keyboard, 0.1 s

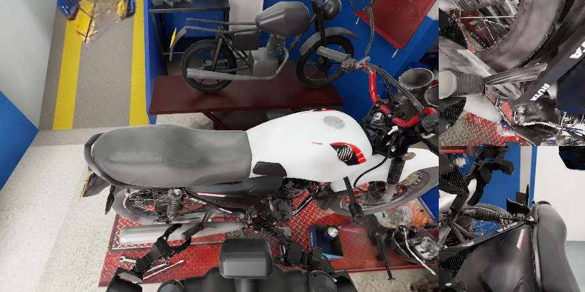R 159 919 250, -91 -7 42, 42 -1 91, 70. L -175 1041 316, 63 39 67, 63 24 -74, 65. Camera 1482, -1 78 63, 100 1 0

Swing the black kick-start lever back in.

R> d7 r2 w6 x1 L> a2 r1 w7 e1 x1
